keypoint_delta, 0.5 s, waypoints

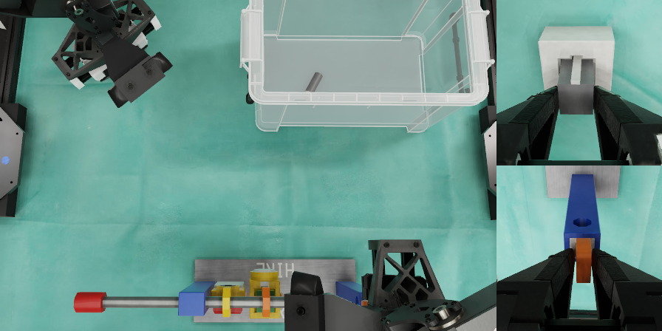R 148 510 -71, 0 100 -1, 0 1 100, 9. L -204 627 287, 1 100 3, -77 3 -64, 23. Camera 687, -1 98 19, 100 1 0

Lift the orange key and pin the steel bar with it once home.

R502454502495499504495499486 L499461487489500486510500511
